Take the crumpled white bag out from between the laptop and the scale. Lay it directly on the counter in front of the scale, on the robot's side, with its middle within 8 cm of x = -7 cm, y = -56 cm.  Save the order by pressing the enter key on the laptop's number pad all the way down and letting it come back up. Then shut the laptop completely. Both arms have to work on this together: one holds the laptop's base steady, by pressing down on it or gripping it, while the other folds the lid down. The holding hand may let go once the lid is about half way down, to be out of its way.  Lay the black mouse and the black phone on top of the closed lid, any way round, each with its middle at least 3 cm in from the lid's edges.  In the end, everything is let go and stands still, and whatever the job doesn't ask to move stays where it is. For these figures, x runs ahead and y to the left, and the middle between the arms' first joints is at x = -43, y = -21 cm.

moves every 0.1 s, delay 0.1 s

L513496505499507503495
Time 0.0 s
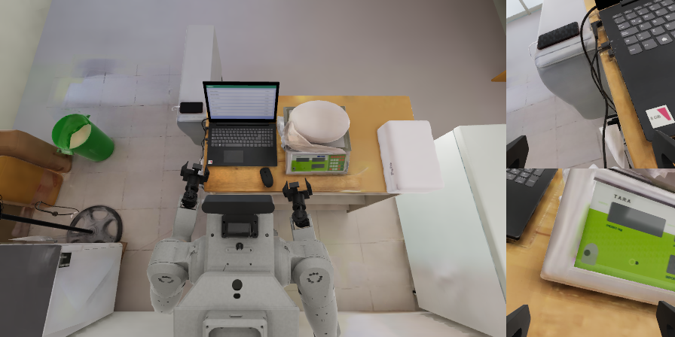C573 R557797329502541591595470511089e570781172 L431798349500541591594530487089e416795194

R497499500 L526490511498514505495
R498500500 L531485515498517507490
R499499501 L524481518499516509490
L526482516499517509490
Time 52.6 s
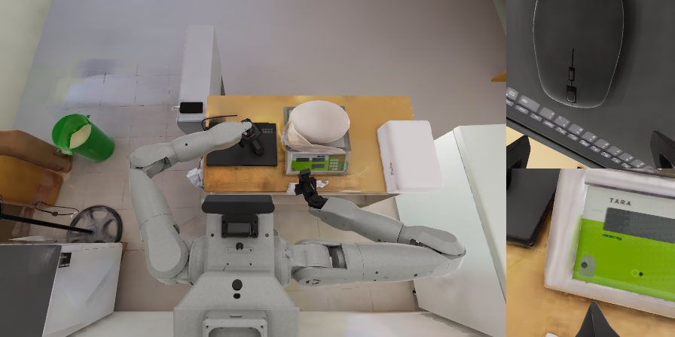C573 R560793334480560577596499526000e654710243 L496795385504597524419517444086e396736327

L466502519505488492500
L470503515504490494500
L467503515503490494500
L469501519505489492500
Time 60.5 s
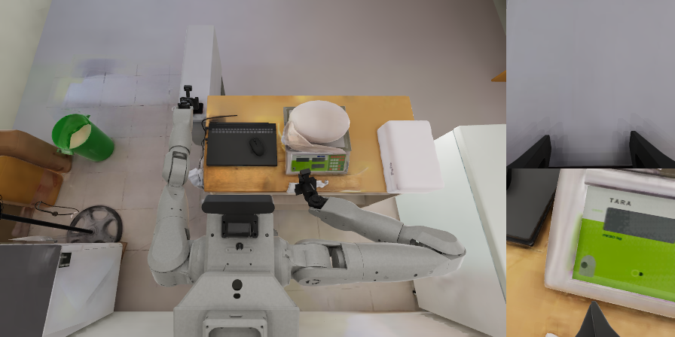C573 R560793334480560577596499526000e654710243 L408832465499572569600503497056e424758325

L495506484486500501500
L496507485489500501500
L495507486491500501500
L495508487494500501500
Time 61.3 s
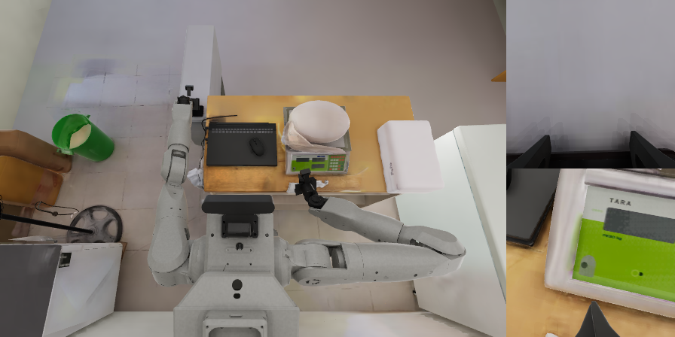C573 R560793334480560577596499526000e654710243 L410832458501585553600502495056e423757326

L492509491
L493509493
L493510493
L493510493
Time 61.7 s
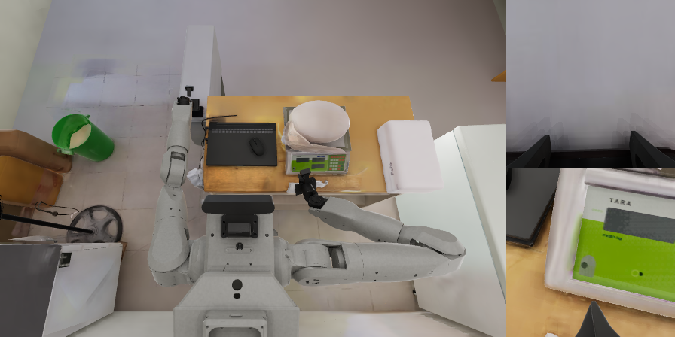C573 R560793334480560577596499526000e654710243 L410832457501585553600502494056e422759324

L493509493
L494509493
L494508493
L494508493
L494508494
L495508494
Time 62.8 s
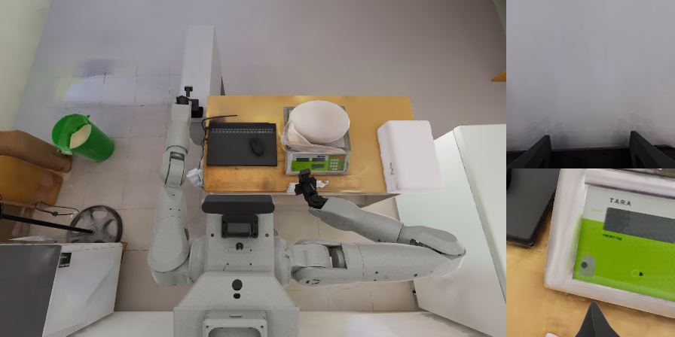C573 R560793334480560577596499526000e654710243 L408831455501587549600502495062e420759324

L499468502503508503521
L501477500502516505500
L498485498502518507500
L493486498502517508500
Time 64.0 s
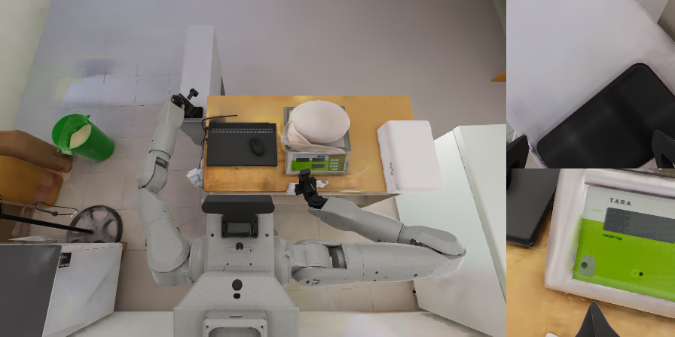C573 R560793334480560577596499526000e654710243 L407823447510589543573523436088e397757317

L502487501502519506500
L501489501502519507500
L502489501502519507500
L503490501502519506500
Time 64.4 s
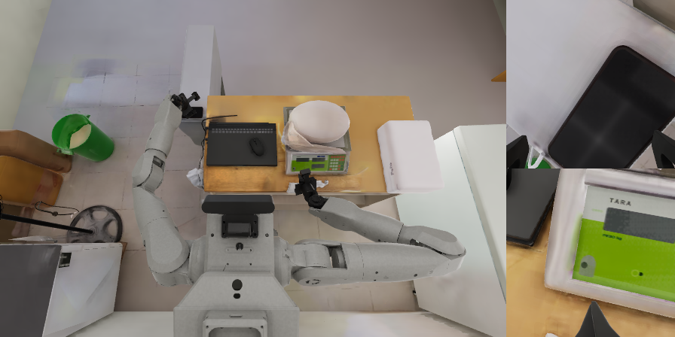C573 R560793334480560577596499526000e654710243 L407822446513590541552529420088e394754317

L503491501502519506500
L503491501502519506500
L503492500501519507500
L502492500501519507500
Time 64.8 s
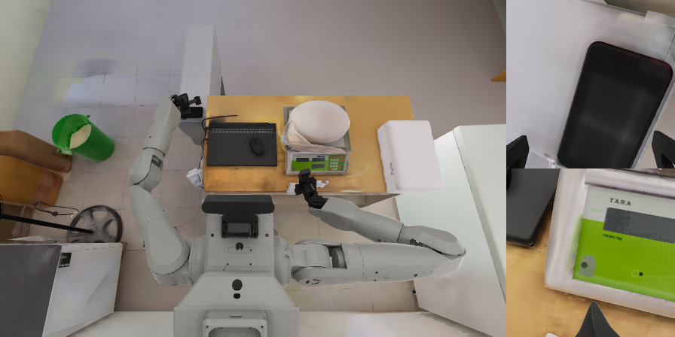C573 R560793334480560577596499526000e654710243 L408822444515591538526533409088e392751317

L502492500501519506500
L502492500501519506500
L501492502501511504500
L502491503501504501500
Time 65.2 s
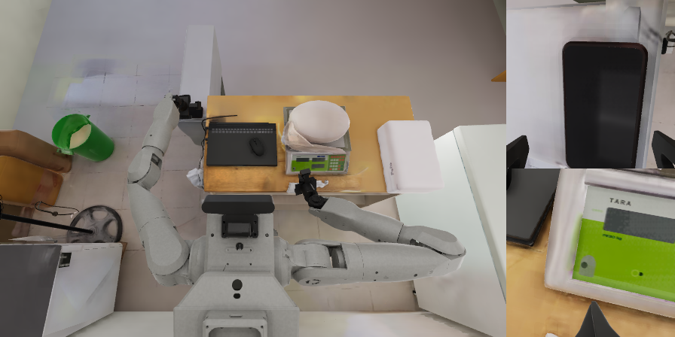C573 R560793334480560577596499526000e654710243 L408822442516593534501534406088e391749318

L503492503
L504493503
L503493503
L504493503
L504494503
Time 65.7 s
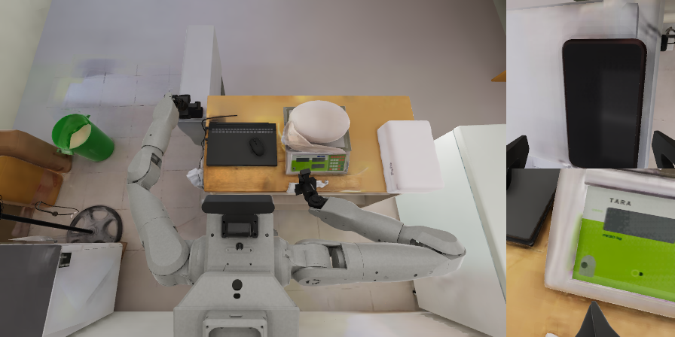C573 R560793334480560577596499526000e654710243 L407821443516593533499534406088e391749318

L502497502
hold
hold
hold
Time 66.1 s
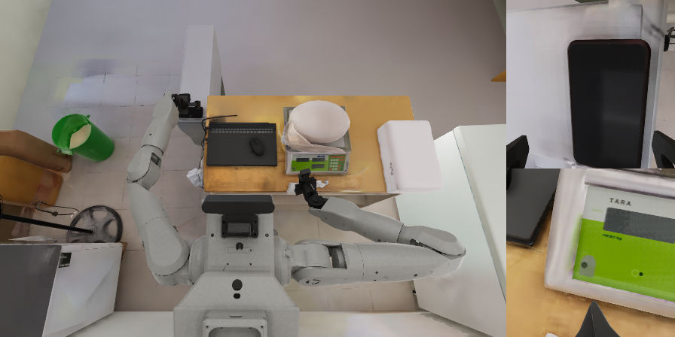C573 R560793334480560577596499526000e654710243 L407820443516593534499534406088e391748319

L501508499
L501516498499499500500
L500521496
L503523496
L504525496
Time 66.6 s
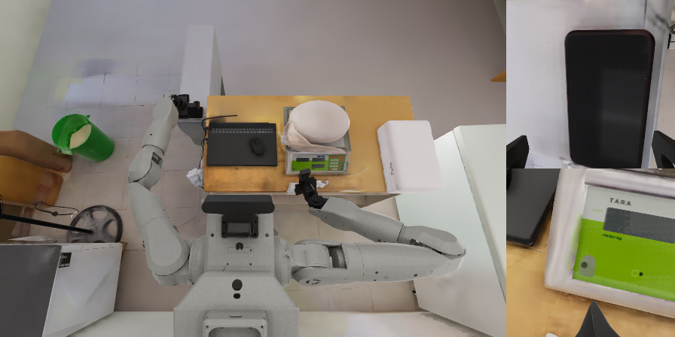C573 R560793334480560577596499526000e654710243 L406824443516593534500534406088e393749319

L504524499
L503520502
L504516505
L505516506
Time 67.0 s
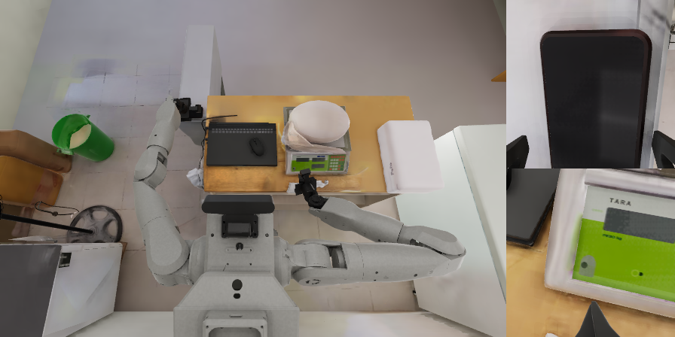C573 R560793334480560577596499526000e654710243 L406832443516593533500534406088e398751321

L505517505
L506511504
L505506502
L502506501
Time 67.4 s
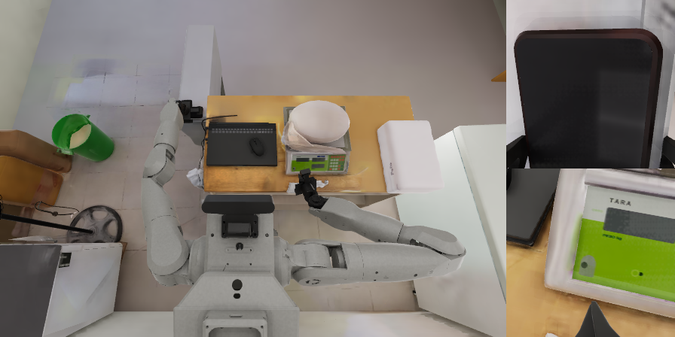C573 R560793334480560577596499526000e654710243 L406837444516593533500533406088e406752324

L501508500
L502506499499499501491
L504503499499500500491
L503502499500500500482
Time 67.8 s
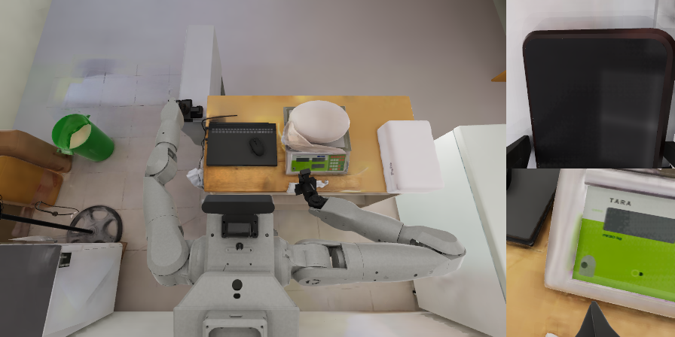C573 R560793334480560577596499526000e654710243 L406837446516593534500534406083e408752325

L503503498499500500482
L501504498499500500482
L500500500
L500500500500500500500
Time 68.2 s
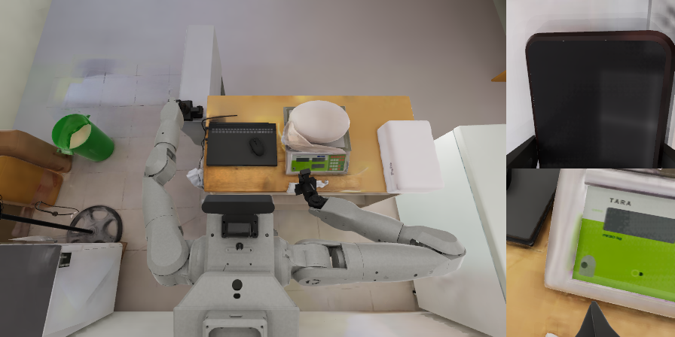C573 R560793334480560577596499526000e654710243 L406837445516593533500533406073e407752324

L502501500
L498501501501500500514
hold
L499500501500499500496
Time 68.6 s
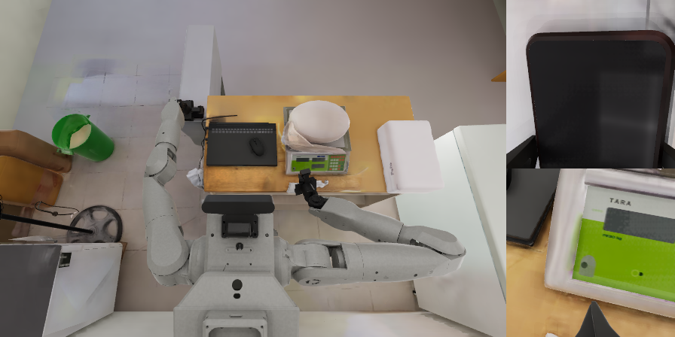C573 R560793334480560577596499526000e654710243 L408837445517593533499534406079e407752325

L499500500500500500488
L499500500500500500494
hold
hold
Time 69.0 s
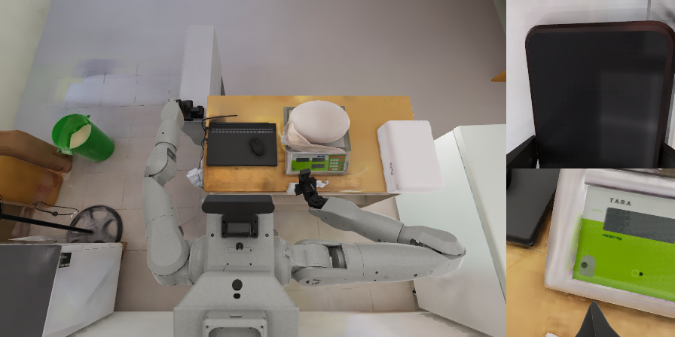C573 R560793334480560577596499526000e654710243 L407837445516593533499533406073e407752325

L499495500
L499490500
L498480500
L493474499
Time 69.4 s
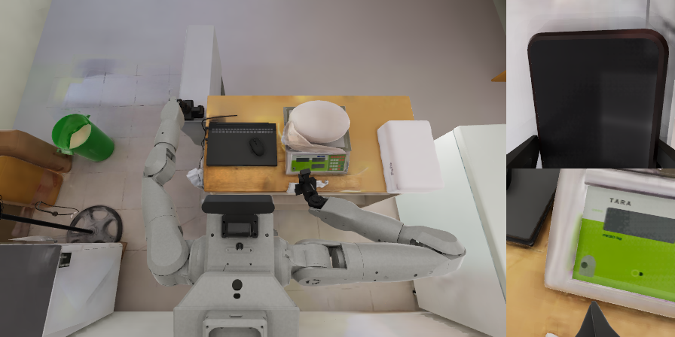C573 R560793334480560577596499526000e654710243 L408835445516593532498533406073e405751324

L489469499
L489467500
L492478501
L496490502
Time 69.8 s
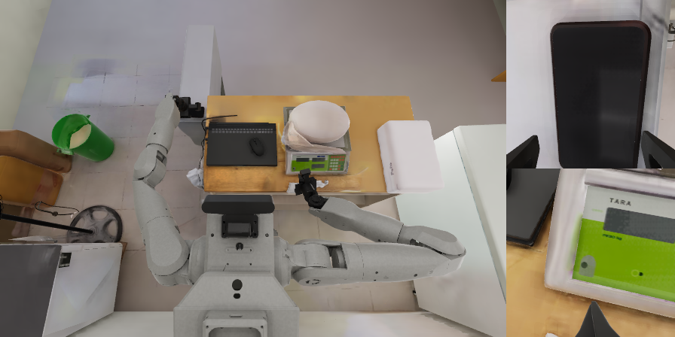C573 R560793334480560577596499526000e654710243 L406825444516593532498533406073e396749321

L499498500
hold
hold
hold
L502502495500499500517
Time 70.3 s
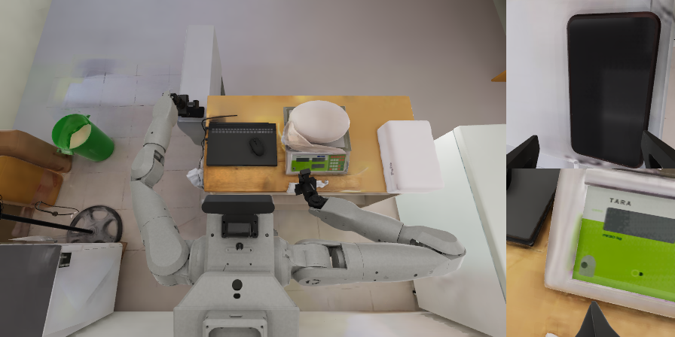C573 R560793334480560577596499526000e654710243 L404822445516593533499534406073e394748321

L504504491500498500517
L506511492500499500510
L499517494
L497519498
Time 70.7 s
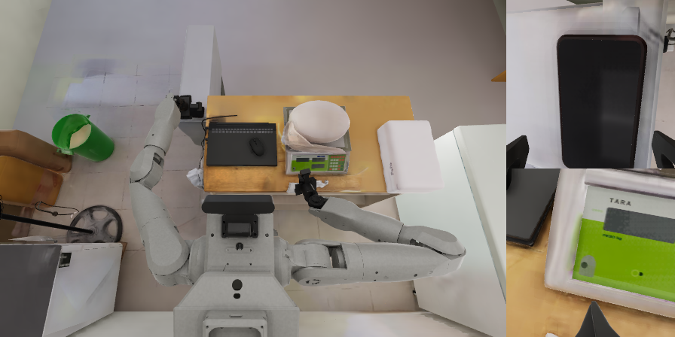C573 R560793334480560577596499526000e654710243 L408825443516593533500534406088e393750319

L499519500
L504516504
L507513506
L507513507
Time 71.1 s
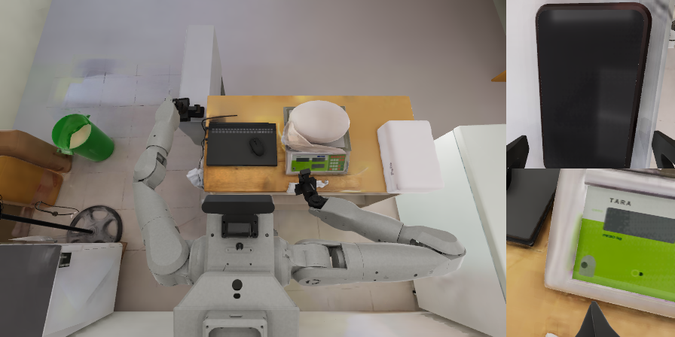C573 R560793334480560577596499526000e654710243 L404832443515593533502533406088e397751320

L506514506
L504509505
L504507501
L503505500
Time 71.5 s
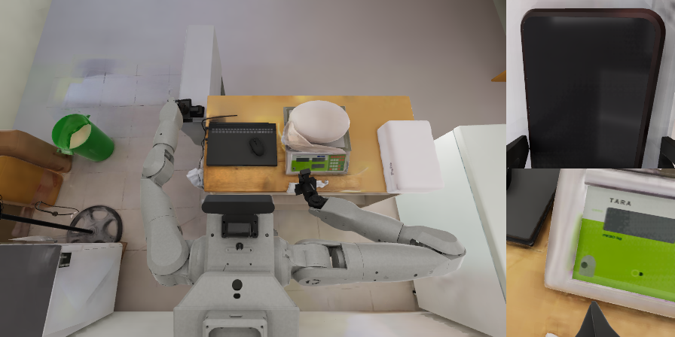C573 R560793334480560577596499526000e654710243 L406836445515593534502534406089e404752323

L501505500
L500503500500501500491
L501502500500501500491
L502501499499501501482
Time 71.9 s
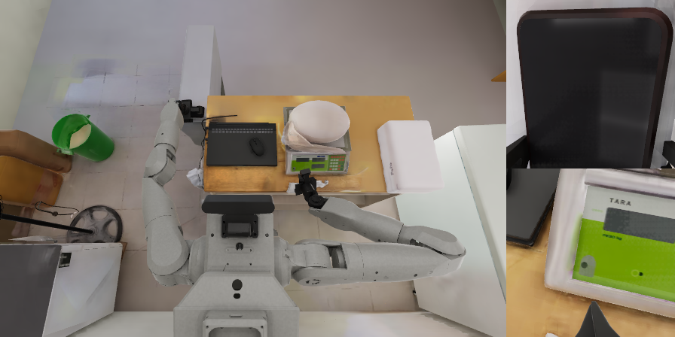C573 R560793334480560577596499526000e654710243 L406837445516593534502535406083e406752324

L502500500499501501482
L502500500500501500482
L503501500501500500482
L502502500500500500491
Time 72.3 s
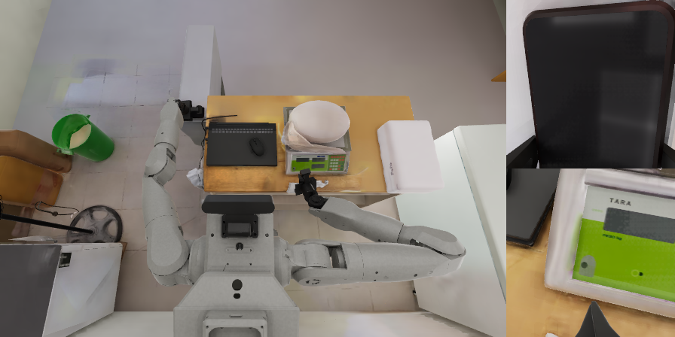C573 R560793334480560577596499526000e654710243 L406837445516593533501533406072e407752324

L501503500500501500491
L501485500500500500491
L500469500
L496458501
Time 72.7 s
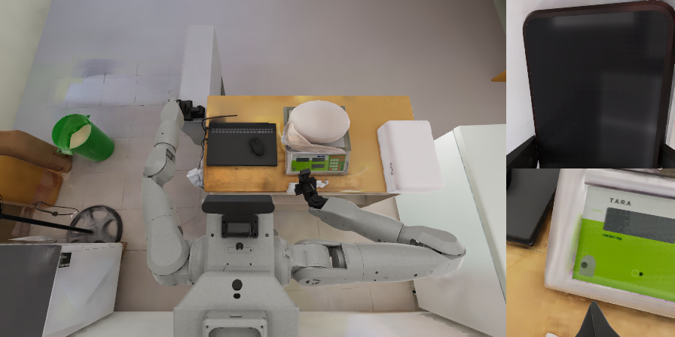C573 R560793334480560577596499526000e654710243 L408836444515594532500532405072e404752323

L486452505
L486465505
L491482504
L498494502
